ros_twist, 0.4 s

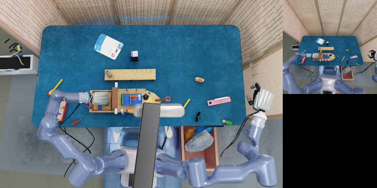R 400 -550 299, 48 39 -78, 87 -24 42, 34, tips -34 79 132, -32 136 132, -28 83 92, -42 84 79, -72 98 93. L 329 278 72, -19 23 -96, 4 -97 -24, 20, tips 16 83 123, 13 126 124, 15 85 84, 29 85 71, 58 99 87. Camera 167 9 1422, 17 1 -99, 6 -100 0

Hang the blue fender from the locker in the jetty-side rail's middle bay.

right_twist: {linear: {x: 0.070, y: 0.161, z: 0.007}, angular: {x: 0.19, y: 0.36, z: 0.36}}
right_gripper: {position: 0.032}
right_thumb: {thumb_x: 0.000, thumb_y: 0.000, thumb_z: 0.000}
right_index: {index_x: 0.000, index_y: 0.000, index_z: 0.000}
right_middle: {middle_x: 0.000, middle_y: 0.000, middle_z: 0.000}
right_ring: {ring_x: 0.000, ring_y: 0.000, ring_z: 0.000}
right_little: {little_x: 0.000, little_y: 0.000, little_z: 0.000}
left_twist: {linear: {x: 0.008, y: 0.000, z: 0.122}, angular: {x: -0.01, y: -0.02, z: -0.01}}
left_gripper: {position: 0.003}
left_thumb: {thumb_x: 0.000, thumb_y: 0.000, thumb_z: 0.000}
left_index: {index_x: 0.000, index_y: 0.000, index_z: 0.000}
left_middle: {middle_x: 0.000, middle_y: 0.000, middle_z: 0.000}
left_ring: {ring_x: 0.000, ring_y: 0.000, ring_z: 0.000}
left_little: {little_x: 0.000, little_y: 0.000, little_z: 0.000}
